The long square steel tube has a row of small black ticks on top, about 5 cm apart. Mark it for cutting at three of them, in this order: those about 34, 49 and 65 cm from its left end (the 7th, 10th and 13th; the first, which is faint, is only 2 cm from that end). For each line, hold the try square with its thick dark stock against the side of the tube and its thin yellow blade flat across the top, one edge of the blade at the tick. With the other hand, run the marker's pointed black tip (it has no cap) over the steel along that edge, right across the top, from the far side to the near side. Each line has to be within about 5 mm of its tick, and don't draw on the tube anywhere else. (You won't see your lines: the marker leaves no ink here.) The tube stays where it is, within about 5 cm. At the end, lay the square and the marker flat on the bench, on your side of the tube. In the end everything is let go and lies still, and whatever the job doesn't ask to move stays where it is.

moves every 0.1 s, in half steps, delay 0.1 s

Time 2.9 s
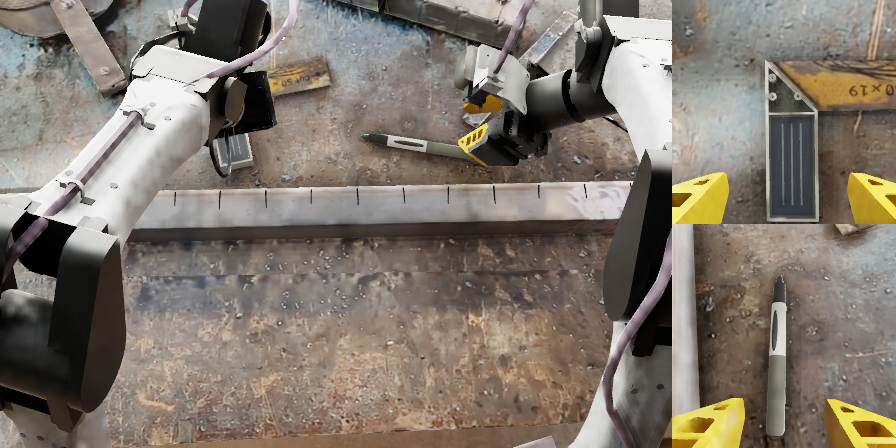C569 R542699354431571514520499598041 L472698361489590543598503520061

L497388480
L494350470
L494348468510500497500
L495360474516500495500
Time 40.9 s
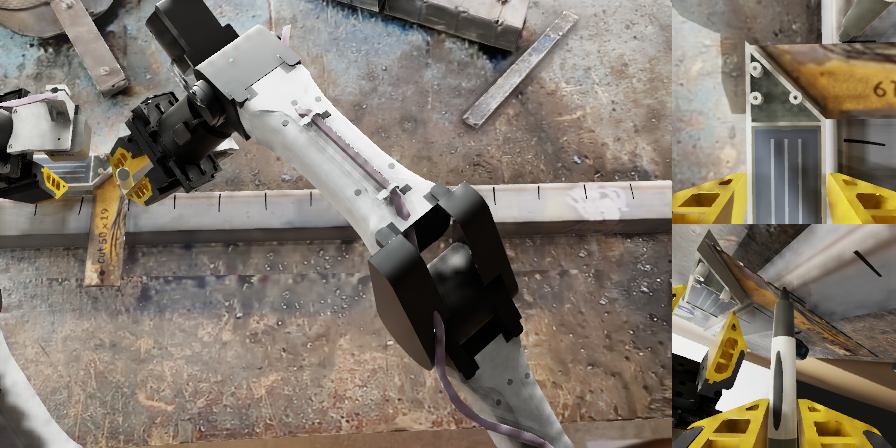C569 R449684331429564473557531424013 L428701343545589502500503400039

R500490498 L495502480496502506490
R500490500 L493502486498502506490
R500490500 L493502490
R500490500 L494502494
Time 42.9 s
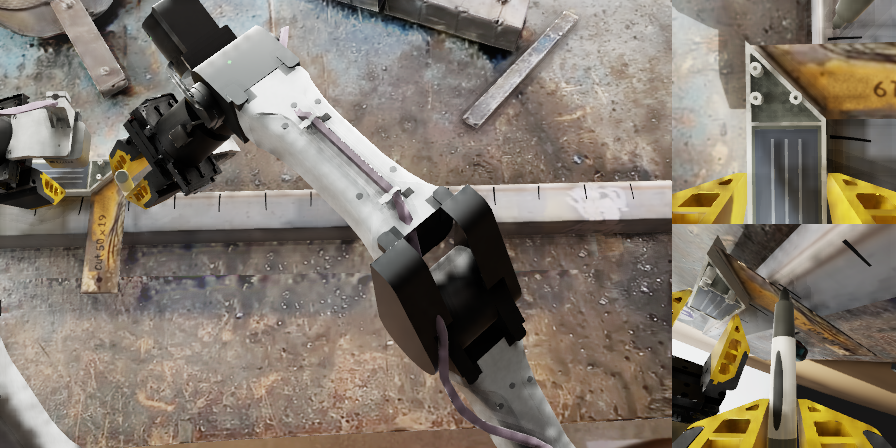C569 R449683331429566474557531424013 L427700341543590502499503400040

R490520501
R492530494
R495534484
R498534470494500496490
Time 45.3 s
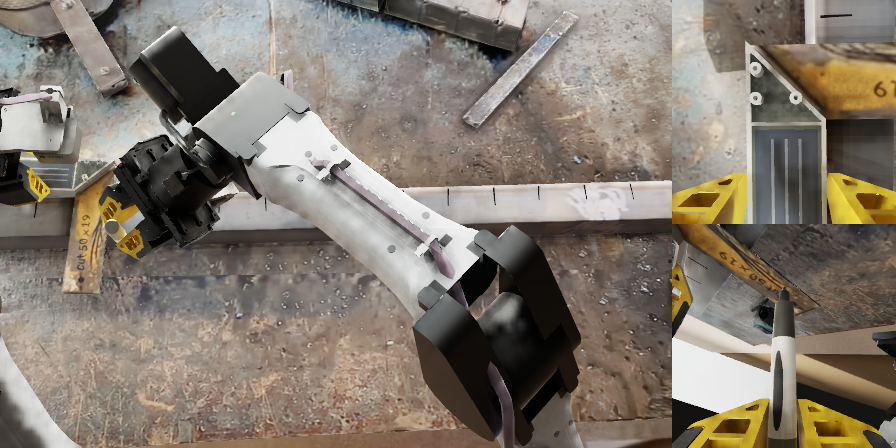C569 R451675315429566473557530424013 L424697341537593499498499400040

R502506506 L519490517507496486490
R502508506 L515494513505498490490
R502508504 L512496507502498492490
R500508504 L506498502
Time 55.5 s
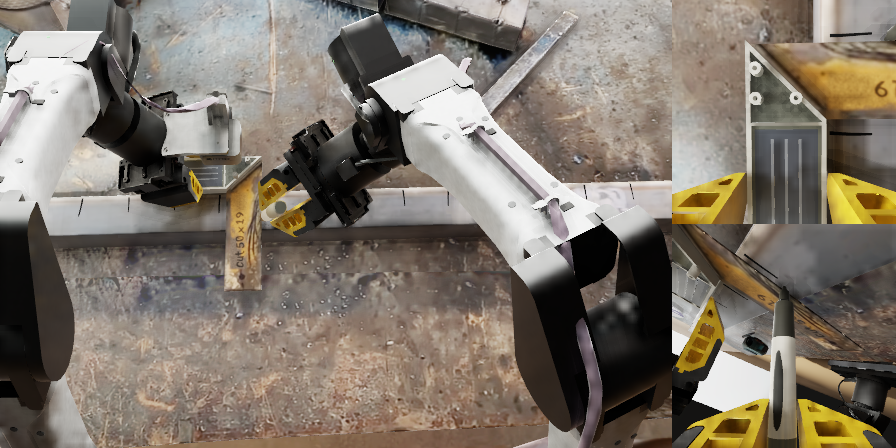C569 R487685322428565476556535425013 L466701341541591503501502400040

R498510464492500496490
R498504466492500496490
R505490472494500496490
R513470481
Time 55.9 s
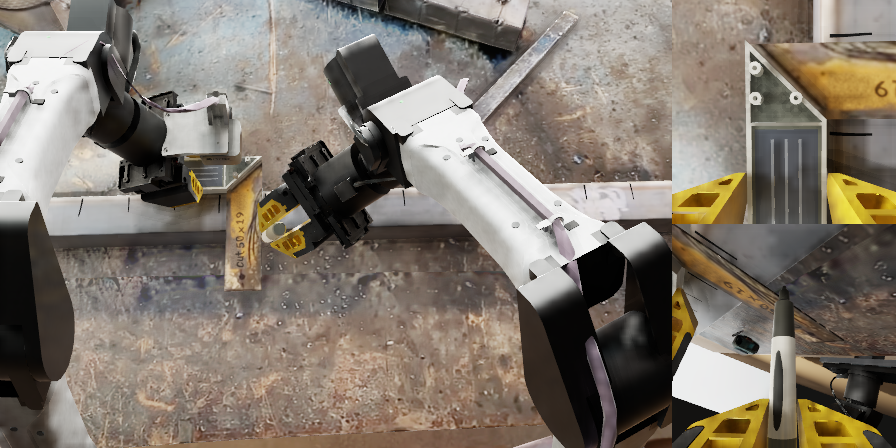C569 R487686317429566474557531424013 L466701341541591502501502400040

R519446491 L499484510
R520434501 L499464518
R509448513506500504490 L499466522
R503462522512500507490 L499466520508500500490
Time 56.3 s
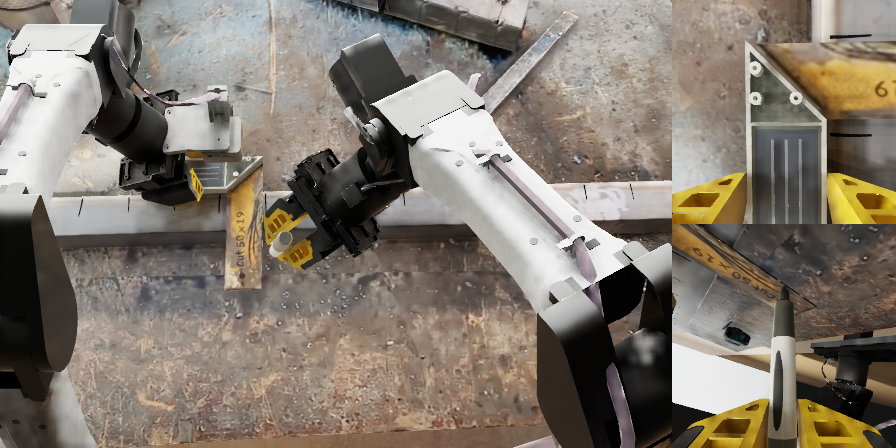C569 R490679314431566472557527423013 L466701341540592498501498400040

R501478518508500504490 L499466520512500499490
R499482516506500504490 L499466520512500499490
R499484516506500504490 L499466520512500499490
R501486514506500504490 L499466520512500499490
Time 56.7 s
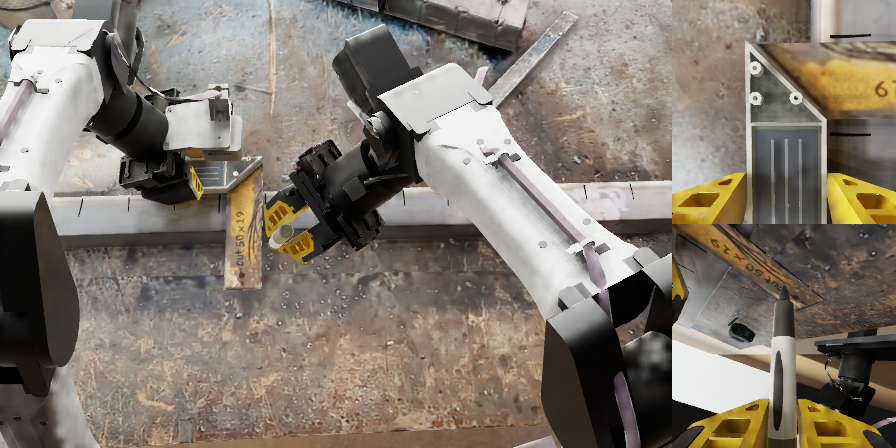C569 R490677314430566473557529423013 L466700341540592498501498400040

R501488512 L499468518510500499490
R500494506 L499474514508500498490
R498496502 L500480508506500498490
L500486504
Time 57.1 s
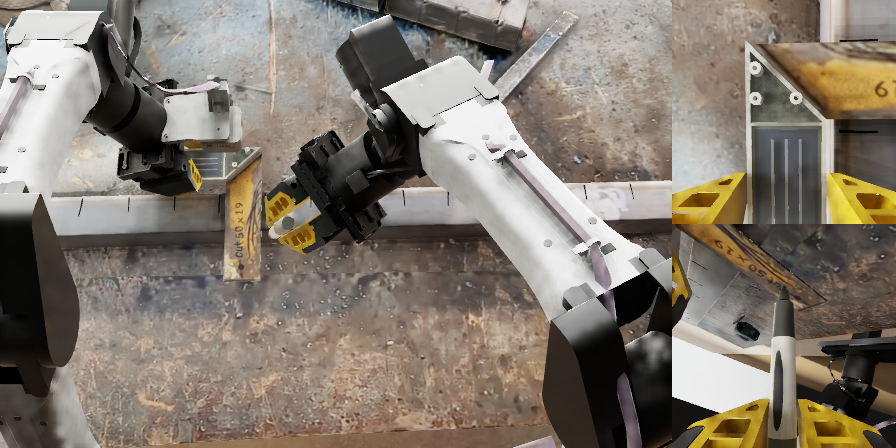C569 R490676316429566474557531424013 L466698343540592501501500400040

L500488502
L500488502
L500488502
L502490502
L502492502
hold
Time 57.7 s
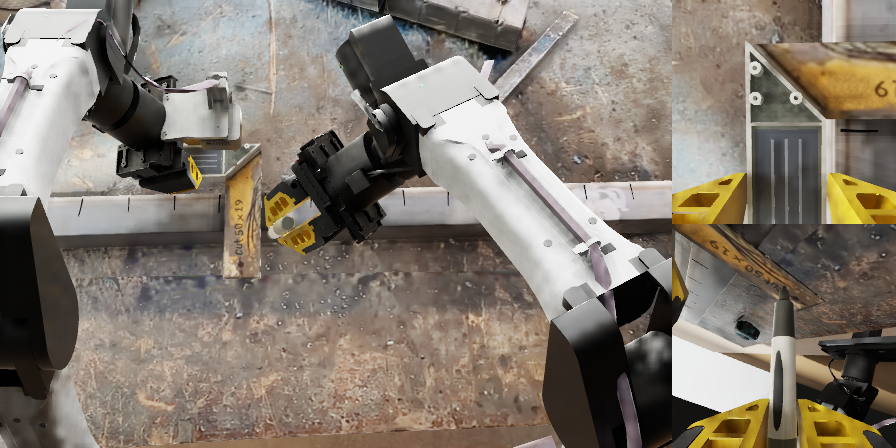C569 R490676316429565474557532424013 L466697344540592502501502400040

hold
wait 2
R524498503 L522498501
R548494507 L544494502
R581492524 L580494506
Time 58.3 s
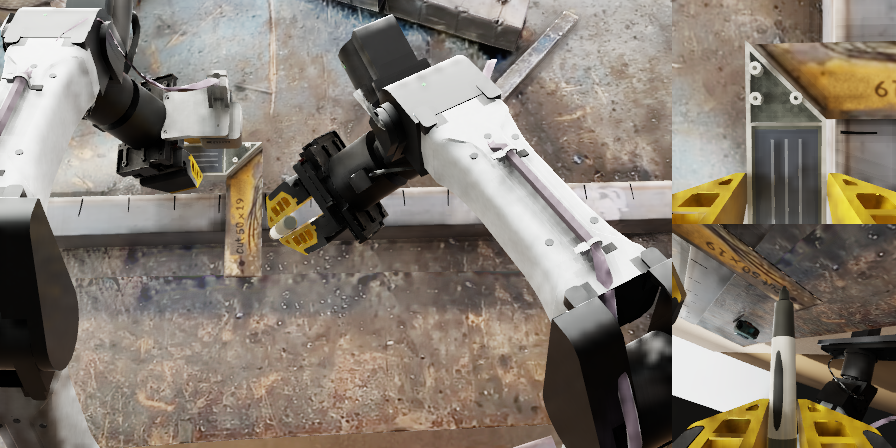C569 R493676316429565473556529422013 L468696344540591502501502400040

R600488539506498502490 L608496508
R607496556510494505490 L620504508
R605516564510492505490 L618514508498494500490
R601542565510490503490 L612532506494492502490
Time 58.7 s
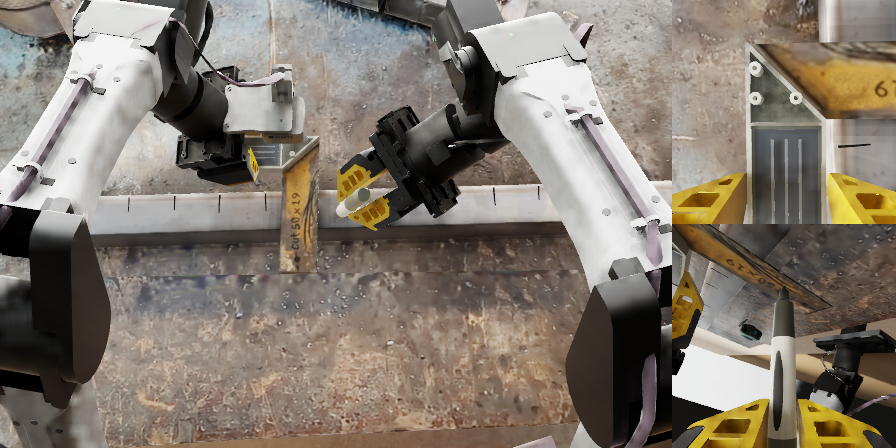C569 R512672323428565475553528420013 L488692344542591504497506400040

R599552563510488503490 L608546506490490503490
R576558546510488501490 L586560503488490505490
R552562531508488498490 L562564499490490507490
R525548511504490496490 L528554501492490508490
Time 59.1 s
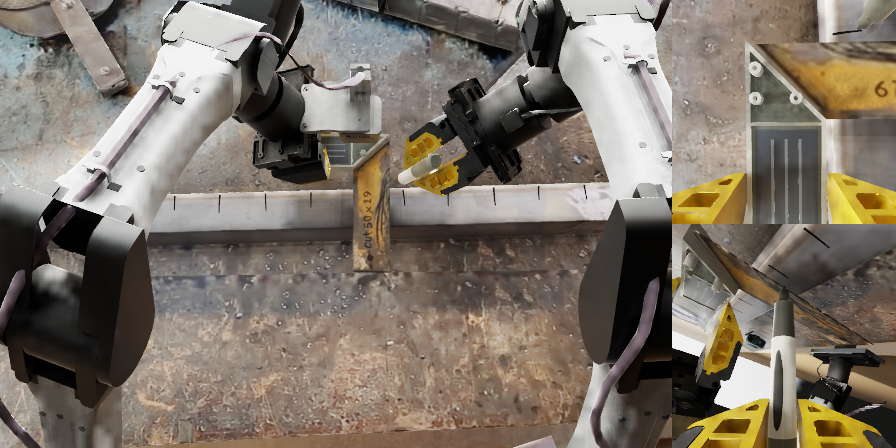C569 R525678332427564476553532422013 L505695344544590503497505400040

R512532505502492496490 L506544504491492510490
R506522502500494496490 L500540502492494508490
R504522500 L500540502494496508490
R504522500 L500538502494498506490
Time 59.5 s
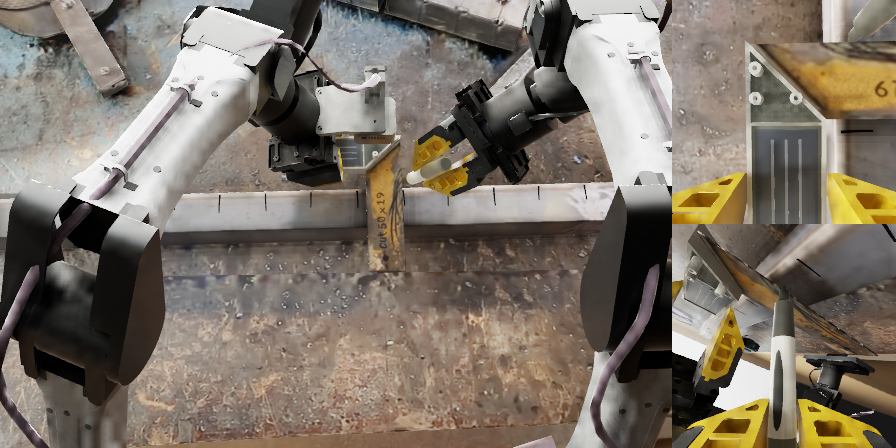C569 R526679332427565476555534424013 L506695345543590504500505400040

R504522500496498496490 L500538502494498506490
R504520500 L500534502496498506490
R502514500 L500520502
R502508500 L498508500
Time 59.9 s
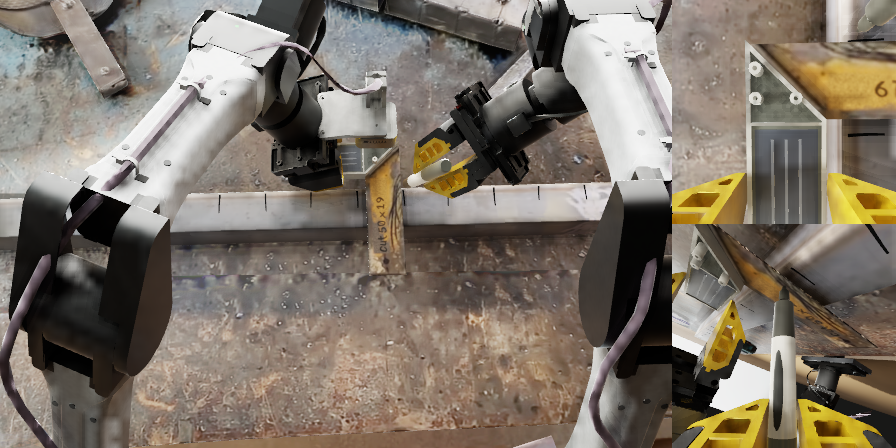C569 R527682332429565474556532424013 L506700345540591502501502400040

L498504500
hold
L498504498
L498504498
L498504496
L498504496
L498504496
L498504496
L498504496
L498502496
L498502496
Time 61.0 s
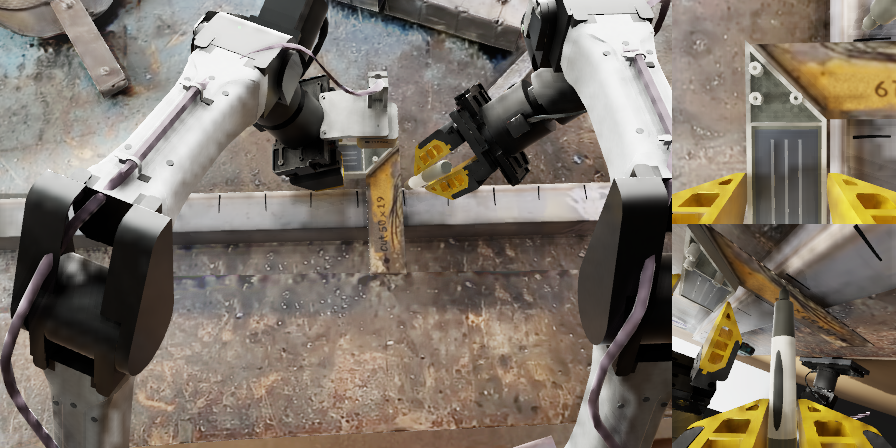C569 R527682332429565474557531424013 L506700345540592503501502400040

hold
hold
hold
hold
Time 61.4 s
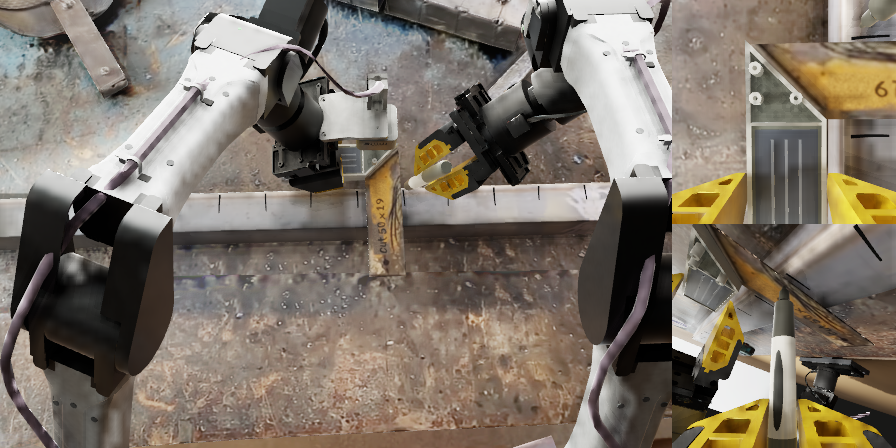C569 R527682332429565474557531424013 L506700344540592502501502400040

R500500500 L502498498
R500502500 L504498496
R500504500 L504498492
R500506500 L505498488
R500508498 L503498484
R500510498 L501498482
R500510496 L501500480
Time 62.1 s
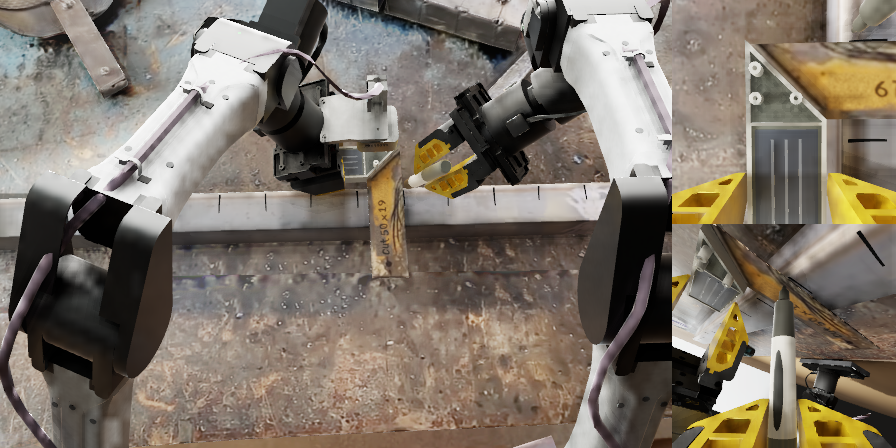C569 R527683333429566475557532424013 L506701344541591502502502400040

R500510494 L499502482
R500508494 L499502484
R500508492 L499500488
R500508492 L499500490
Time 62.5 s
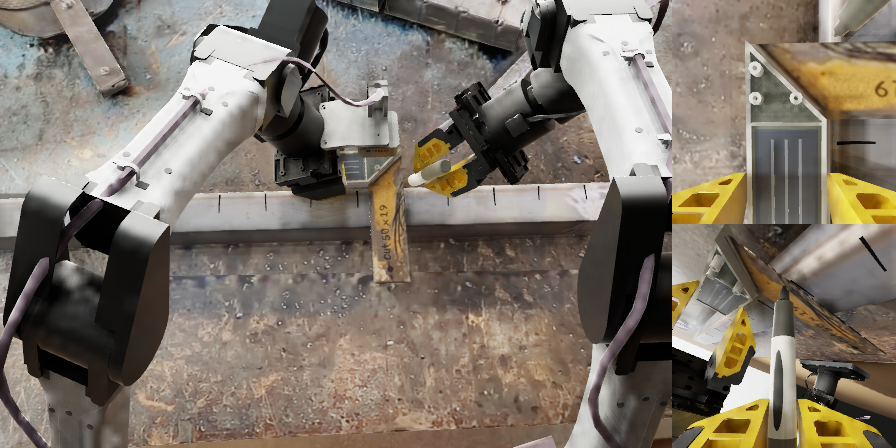C569 R527683333429566475557533424013 L507701343542591503502502400040

R500508492 L499500490
R500504496 L499500490
L496500492
L496500496
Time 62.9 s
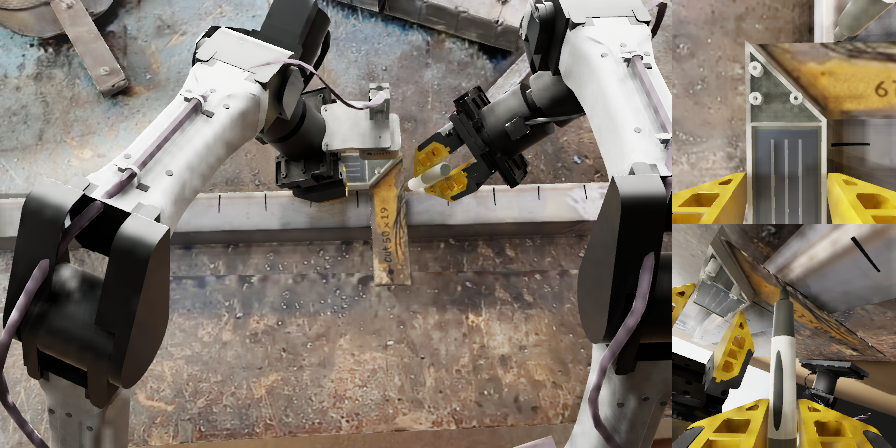C569 R527684332429565474557531424013 L507701342541591502501502400040

L494500498
L494502498
L496500498
L496500498
hold
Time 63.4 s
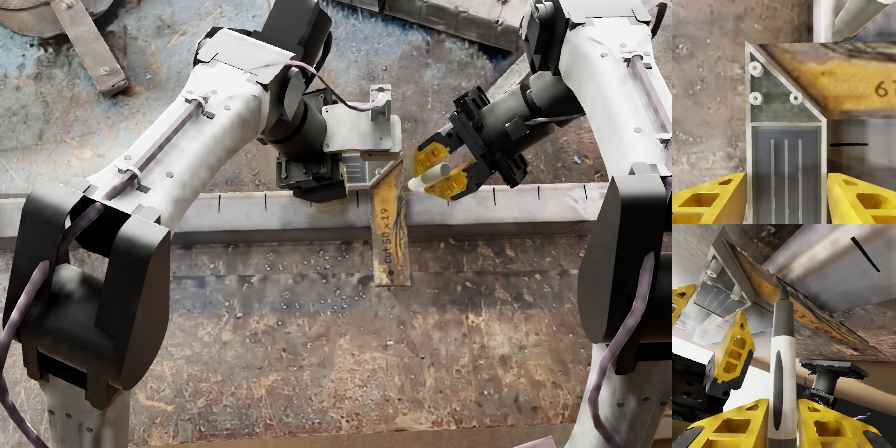C569 R527684332429565474557531424013 L507701342541591503501503400040

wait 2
R502500500
R504502502
R504502502
R504504504
R504502504
R504500502
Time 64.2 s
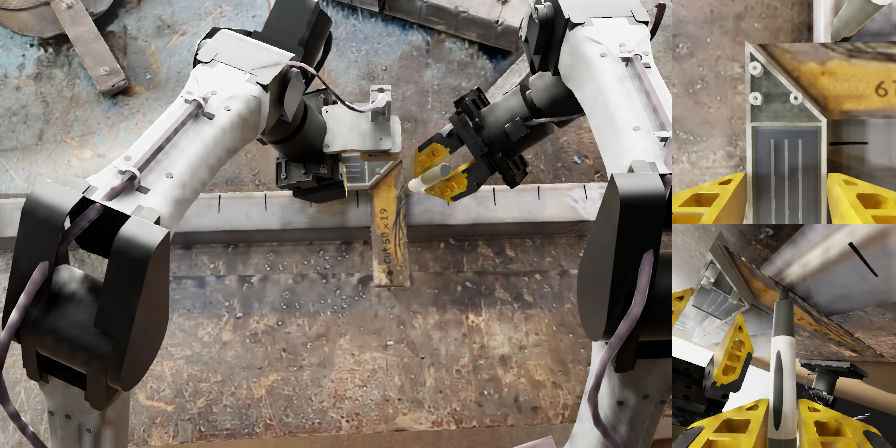C569 R527684332429565474557531424013 L507701342541591503501503400040

hold
R504498502
hold
hold
hold
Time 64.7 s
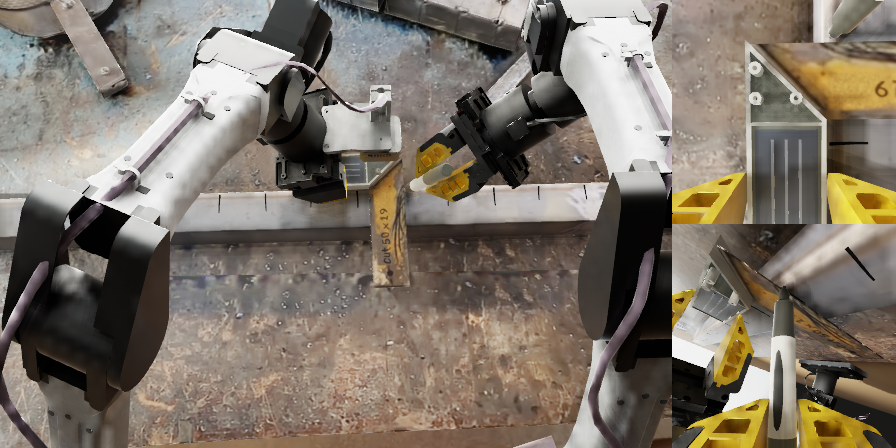C569 R527685333429565474557531424013 L507701342541591503501503400040

hold
R498500502
L500500500
R496504500
R496510498
R495512490
R495514480
R498512466
